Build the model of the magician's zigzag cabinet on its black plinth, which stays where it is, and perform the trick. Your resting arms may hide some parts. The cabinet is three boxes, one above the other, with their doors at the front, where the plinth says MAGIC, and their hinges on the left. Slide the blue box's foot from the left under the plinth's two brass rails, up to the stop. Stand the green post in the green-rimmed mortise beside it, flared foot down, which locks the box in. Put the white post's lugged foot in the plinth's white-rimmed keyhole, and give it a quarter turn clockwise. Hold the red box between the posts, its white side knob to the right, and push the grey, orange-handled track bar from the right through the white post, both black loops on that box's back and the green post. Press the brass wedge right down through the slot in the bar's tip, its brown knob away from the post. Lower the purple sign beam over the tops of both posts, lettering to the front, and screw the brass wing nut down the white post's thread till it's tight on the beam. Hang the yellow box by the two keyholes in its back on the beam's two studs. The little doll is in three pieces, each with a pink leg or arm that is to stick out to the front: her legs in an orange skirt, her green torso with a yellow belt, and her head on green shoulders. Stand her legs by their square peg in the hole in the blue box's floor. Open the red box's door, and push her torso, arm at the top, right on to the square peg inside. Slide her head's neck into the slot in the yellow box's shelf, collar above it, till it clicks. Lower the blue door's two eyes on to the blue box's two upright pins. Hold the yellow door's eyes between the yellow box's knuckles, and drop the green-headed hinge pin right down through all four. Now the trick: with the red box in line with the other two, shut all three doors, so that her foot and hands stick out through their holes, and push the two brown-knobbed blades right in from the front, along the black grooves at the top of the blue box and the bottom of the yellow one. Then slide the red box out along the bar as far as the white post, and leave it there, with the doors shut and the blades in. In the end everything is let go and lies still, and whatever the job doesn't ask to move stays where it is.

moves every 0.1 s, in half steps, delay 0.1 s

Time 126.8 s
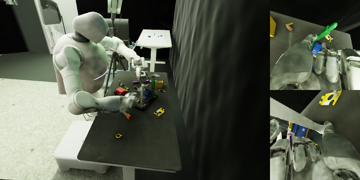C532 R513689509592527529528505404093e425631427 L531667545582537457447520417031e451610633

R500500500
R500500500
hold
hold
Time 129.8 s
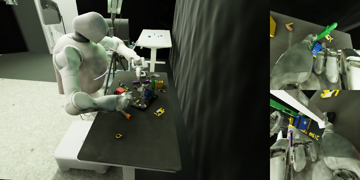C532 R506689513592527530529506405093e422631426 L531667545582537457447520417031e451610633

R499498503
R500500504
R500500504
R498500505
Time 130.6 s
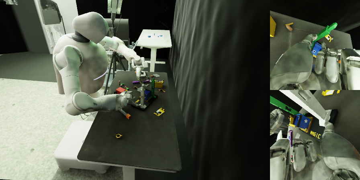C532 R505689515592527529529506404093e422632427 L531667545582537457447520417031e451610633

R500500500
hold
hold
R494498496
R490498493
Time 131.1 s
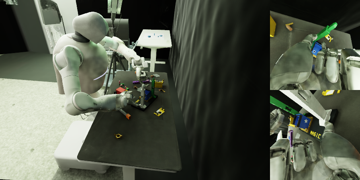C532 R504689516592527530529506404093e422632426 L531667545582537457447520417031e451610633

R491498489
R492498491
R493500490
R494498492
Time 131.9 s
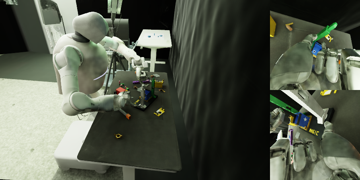C532 R501688513592527530529506405093e419630424 L531667545582537457447520417031e451610633

R495498493
R495500493
R497500493
R497498493
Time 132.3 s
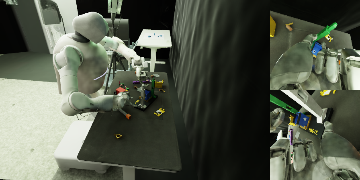C532 R499688512592527530529506405093e418629423 L531667545582537457447520417031e451610633

R497498493
R495498493
R496498495
R498500495
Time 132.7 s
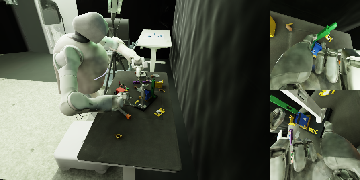C532 R498688511592527530529506405093e418629422 L531667545582537457447520417031e451610633

R500500496
hold
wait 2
R490494491e492492491
R460478478e473472473
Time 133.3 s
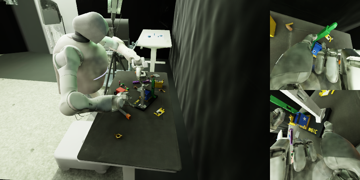C532 R498688511592527529529506404093e416627421 L531667545582537457447520417031e451610633

R428460466e454448455
R409448461e443430449
R407440467e442422453
R421444478e452428466
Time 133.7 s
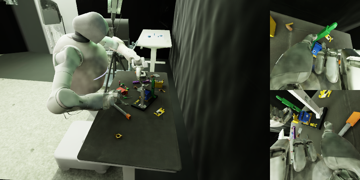C532 R482678505592527530529506405093e408617413 L531667545582537457447520417031e451610633

R451466487e472452482
R481486495e490480493
R497498497
hold
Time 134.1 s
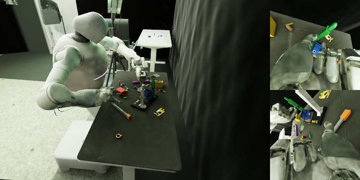C532 R473671502592527529529506404093e402608409 L531667545582537457447520417031e451610633

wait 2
Re500500500
R502500499497498499500e500500500
R504500498496498495500e502500499
R504502498494496492500e503500501
R507502497491494489500e503502501
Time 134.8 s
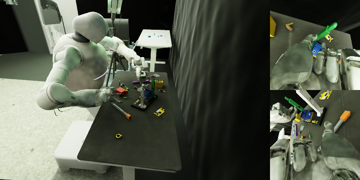C532 R473671502592525530530503405093e402608409 L531667545582537457447520417031e451610633

R507502497488494488500e503502501
R508504494485494487500e503502501
R510504493485492485500e503502501
R513504494483490481500e504502500
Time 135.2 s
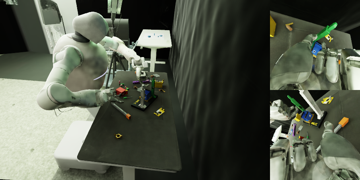C532 R475672501593519532534491407093e403608409 L531667545582537457447520417031e451610633

R513504494482490479500e504502500
R514504492480490478500e504502500
R516504491479490477500e504502500
R516502491476488475500e504502500
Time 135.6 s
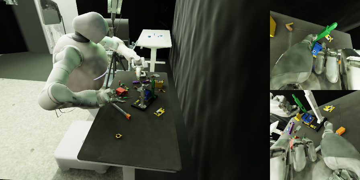C532 R477672499592509538539472412093e403608409 L531667545582537457447520417031e451610633

R518502490475488472500e504502500
R519502489474488470500e507502501
R521500489473486468500e507502501
R523500488471486469500e507502501
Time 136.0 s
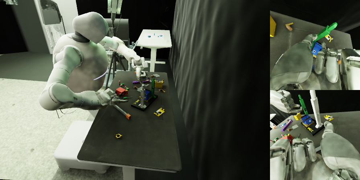C532 R481673497589497546538447424093e405609409 L531667545582537457447520417031e451610633

R525498487470486467500e507502501
R524496490470486465500e507502501
R524496490469486463500e509502500
R524494490468484462500e510502502
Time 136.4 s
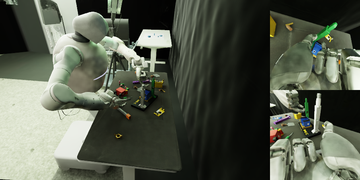C532 R486672495581487557528423443093e406609409 L531667545582537457447520417031e451610633

R525492491468484462500e509502500
R525490491467484460500e510502502
R525488491466484458500e510502502
R524488494469484459500e510502502
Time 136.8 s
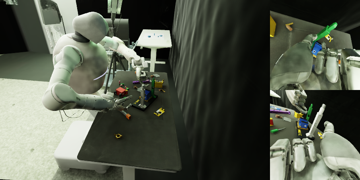C532 R490670494567480571507406467093e408609410 L531667545582537457447520417031e451610633

R521488497468482457500e510502502
R519486498468482457500e510500502
R517486499468480457500e510500502
R513486501466480456500e510500502
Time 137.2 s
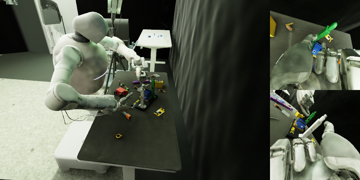C532 R494667493549480585479403490093e410609410 L531667545582537457447520417031e451610633

R512486501467480455500e510498502
R512488501468478457500e512500501
R507490506468478457500e510500502
R503492507468476457500e510500502
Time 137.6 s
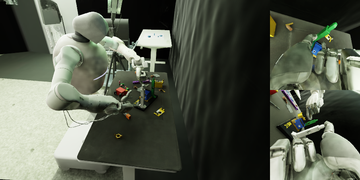C532 R495665494529491595448415507093e412609410 L531667545582537457447520417031e451610633

R502496505469476459500e512498501
R500498504469476459500e512498501
R497500503469474459500e510498502
R497504503470474461500e510498502
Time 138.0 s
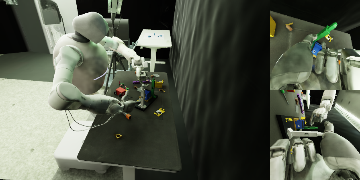C532 R494665496509509599422438513093e414608411 L531667545582537457447520417031e451610633

R495508502471472463500e512498501
R494510501469472463500e510498502
R491514500470472465500e509496500
R491516495472472466500e510496502
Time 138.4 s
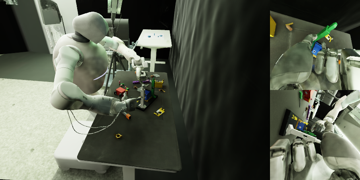C532 R492668496495529596408462507093e416608411 L531667545582537457447520417031e451610633

R492518492471472469500e510496502
R492522491472474471500e509496500
R493522488473474473500e507498501
R495522485473474473500e507498501
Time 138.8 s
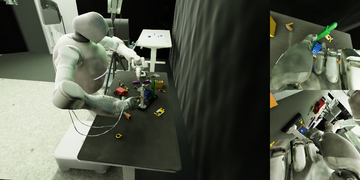C532 R489674493484555582401487490093e418607411 L531667545582537457447520417031e451610633

R495524483472474475500e510496502
R496524482473474477500e510496502
R497524479476476480500e508498503
R497524477477478482500e507496501
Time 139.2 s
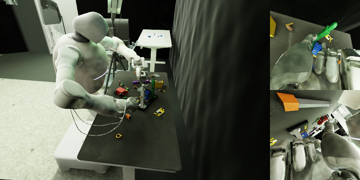C532 R488680489481574565404500472093e420606412 L531667545582537457447520417031e451610633

R499522477477478482500e507496501
R502520475478478484500e507498501
R502518475478480485500e507498501
R501516478481482486500e504496500
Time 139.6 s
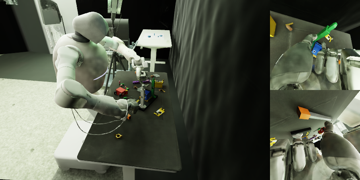C532 R487686483482586547410505456093e421605412 L531667545582537457447520417031e451610633

R501516478482484488500e504498500
R504514479484486489500e504498500
R504512479486488493500e505498502
R504508483488490492500e504498500
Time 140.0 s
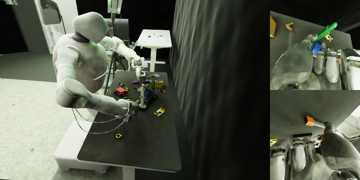C532 R488690477485593533416505446093e422605412 L531667545582537457447520417031e451610633

R503508486490490493500e503498501
R504506489493492494500e503500501
R504502494494494496500e503500501
R503500497e500498500
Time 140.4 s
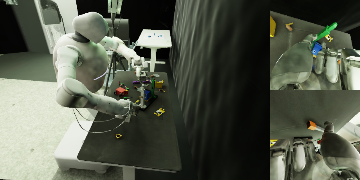C532 R488692474486596525420504440093e422604412 L531667545582537457447520417031e451610633

Re500500500
hold
hold
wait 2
R500510504502500499460
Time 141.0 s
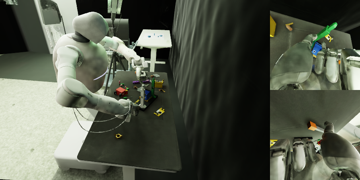C532 R488692473487596524420504440093e423605412 L531667545582537457447520417031e451610633

R499522507502498499460
R500520504502498499470
R500518504502500499486
R498520505500500500494
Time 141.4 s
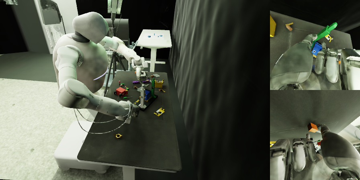C532 R488695474487596525421505439041e424606413 L531667545582537457447520417031e451610633

R498520505
R499512503
R501504502
hold
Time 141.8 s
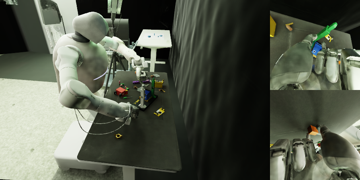C532 R488698475487596525421505439037e425608414 L531667545582537457447520417031e451610633

R498502505500500500492
R497504508500500500492
R498504505500500500469
R498502501500500500473
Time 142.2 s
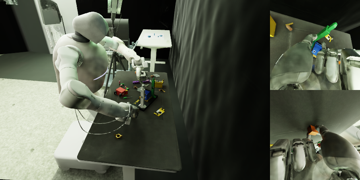C532 R488699476487596525421505439024e425608414 L531667545582537457447520417031e451610633

R500500500500500500485
R500500500500500500485
R500500500500500500485
R500470500
R500440500
R501460497
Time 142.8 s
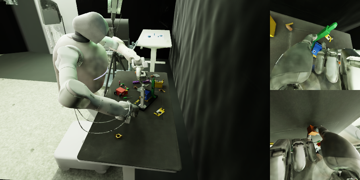C532 R488695476487596525421505439018e425606414 L531667545582537457447520417031e451610633

R499492498e501488497
Re506492499
R503496501
hold
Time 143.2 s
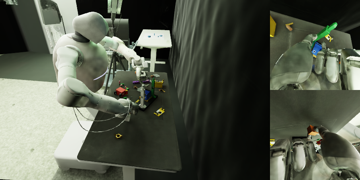C532 R487692476487596525421505439018e424604412 L531667545582537457447520417031e451610633

hold
hold
hold
R501502502502504499490e497502499
R498504505504512498490e490506498
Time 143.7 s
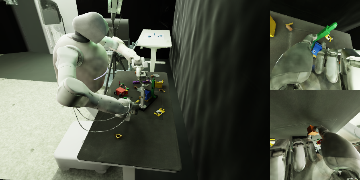C532 R488692476487596525421505439018e423604412 L531667545582537457447520417031e451610633

R497506508504522498490e481508495
R495510509504530498490e473510492
R491512504504538500490e466512491
R489512494504542500490e459508492
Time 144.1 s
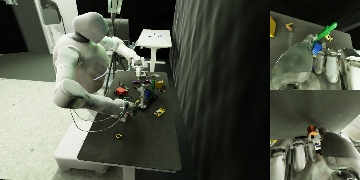C532 R487693478494595530411508456018e418605411 L531667545582537457447520417031e451610633

R486512484502544499490e458504490
R482508479498546501490e458500490
R480506474497544503490e461496491
R478504470495538504490e466492493
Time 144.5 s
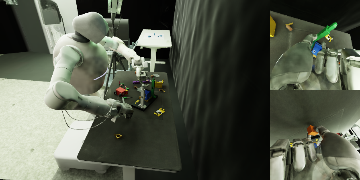C532 R484695475504595531401508488018e410606409 L531667545582537457447520417031e451610633

R480502469495532504490e473490494
R482502475497524503490e481492495
R490502487498514501490e488496499
R496500495e497498499
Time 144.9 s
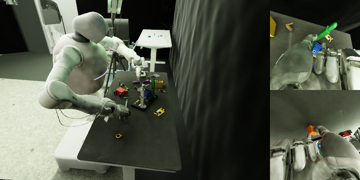C532 R480696469508596527401505509018e405605408 L531667545582537457447520417031e451610633

hold
hold
hold
hold
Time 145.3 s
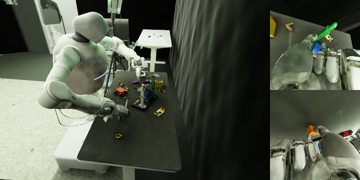C532 R480696469508596527401506511018e404605408 L531667545582537457447520417031e451610633

R503510501
R503520501
R501518502499500503490
R501508502
hold
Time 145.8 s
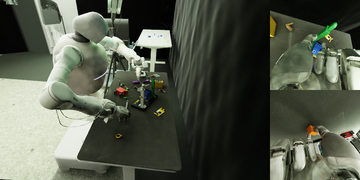C532 R480699469508596527401505511018e405606408 L531667545582537457447520417031e451610633

R499500498500500500514
R499500498500500500508
R500500500500500500505
hold
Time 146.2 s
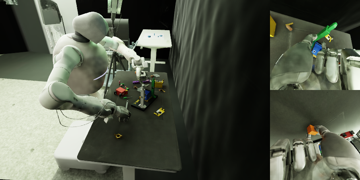C532 R480699469508596526401505511022e405606409 L531667545582537457447520417031e451610633

hold
hold
R498500496500500500514
R496498491500500500514
R495464489500500500507
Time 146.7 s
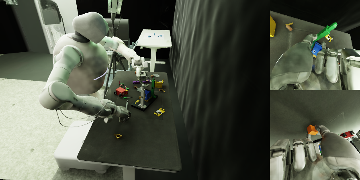C532 R480698469508596526401505511031e405605408 L531667545582537457447520417031e451610633

R495432489
R498458490
R500492496
hold
